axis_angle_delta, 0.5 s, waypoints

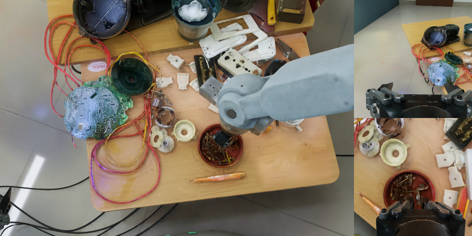R 370 -145 30, 0 1 -100, 65 -76 -1, 15. L 300 347 249, 79 -18 -59, -25 -97 -4, 104. Camera 132 8 1073, 28 -4 -96, -14 -99 0

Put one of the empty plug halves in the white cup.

right position: 0.2 0.0 2.2; rotation: -0.59 -0.78 0.20 0.2; gripper: 1.7
